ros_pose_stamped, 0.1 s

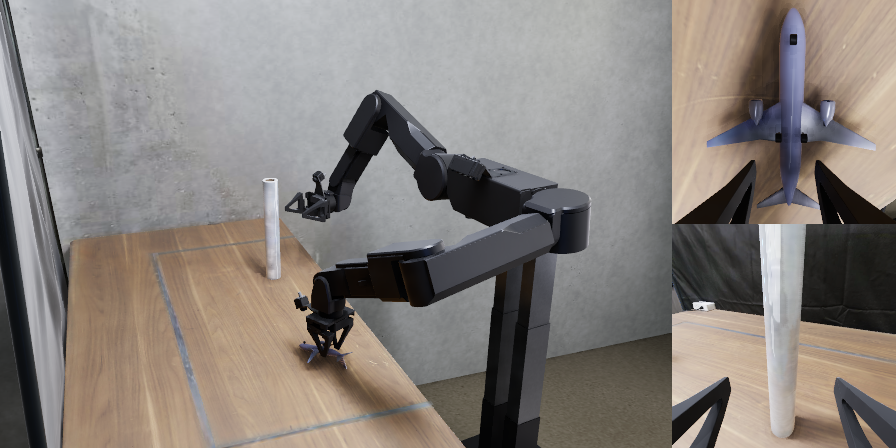R 375 -581 187, 97 25 -1, 25 -97 0, 79. L 537 -47 40, 2 1 -100, -93 -37 -2, 45. Base. Camera 1169 1185 852, -44 -83 -34, -89 46 0
right_pose: {position: {x: 0.3752, y: -0.5812, z: 0.1875}, orientation: {x: -0.705, y: -0.090, z: -0.698, w: 0.088}}
right_gripper: {position: 0.0792}
left_pose: {position: {x: 0.5371, y: -0.0471, z: 0.0396}, orientation: {x: -0.828, y: 0.560, z: -0.005, w: 0.012}}
left_gripper: {position: 0.0448}
base: {forward: 0.0000, left: 0.0000, turn_left: 0.000}

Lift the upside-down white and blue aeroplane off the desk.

right_pose: {position: {x: 0.3768, y: -0.5812, z: 0.1898}, orientation: {x: -0.702, y: -0.090, z: -0.701, w: 0.088}}
right_gripper: {position: 0.0799}
left_pose: {position: {x: 0.5363, y: -0.0463, z: 0.0301}, orientation: {x: -0.827, y: 0.562, z: -0.005, w: 0.013}}
